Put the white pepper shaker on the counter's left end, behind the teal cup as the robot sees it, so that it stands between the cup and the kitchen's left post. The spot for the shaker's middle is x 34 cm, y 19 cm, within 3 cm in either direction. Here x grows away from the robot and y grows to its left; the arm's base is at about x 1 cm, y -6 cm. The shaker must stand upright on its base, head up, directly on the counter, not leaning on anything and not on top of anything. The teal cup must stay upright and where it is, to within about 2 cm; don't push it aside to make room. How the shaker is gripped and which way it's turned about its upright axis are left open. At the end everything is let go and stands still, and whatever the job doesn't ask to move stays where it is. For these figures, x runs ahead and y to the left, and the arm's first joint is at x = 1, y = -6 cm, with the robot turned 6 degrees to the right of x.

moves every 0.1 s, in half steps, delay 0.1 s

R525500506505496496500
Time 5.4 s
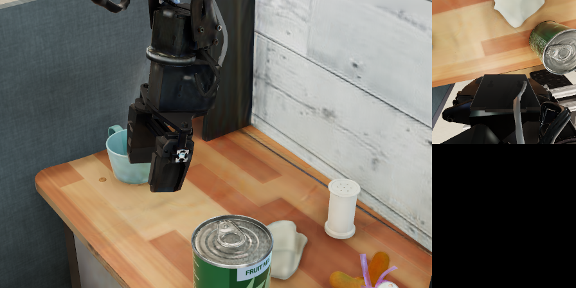C530 R488583380485598486459507591050

R551498518512492488500
R579500521514488484500
R600500527519486480500
R608502525518488478500
R609504523516488479500
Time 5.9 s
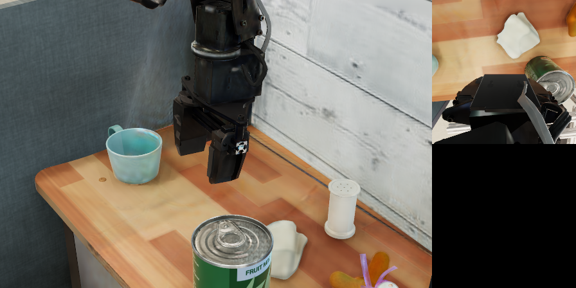C530 R502583384496600495449502586050

R607506524516486479500
R608508521518486478500
R597516517517490481500
R587522513514492484500
R558528510510494488500
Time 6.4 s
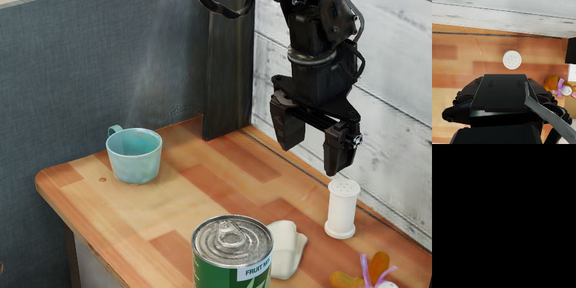C530 R526585389513599510436500577050

R532530507509498491500
R515520504505498496500
R508506503
R505502502
R506500504
